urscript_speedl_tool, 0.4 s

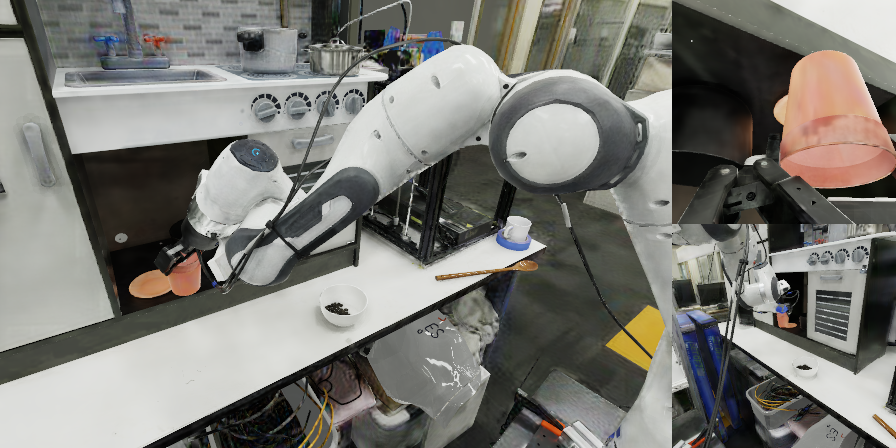R -297 442 627, -55 78 31, -50 -1 -87, 75. Camera 626, 2 48 88, 100 -4 0

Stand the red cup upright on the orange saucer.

speedl(in_tool([-0.112, 0.005, 0.109, 0.00, 0.00, 0.00]), a=5)
rq_move(156)
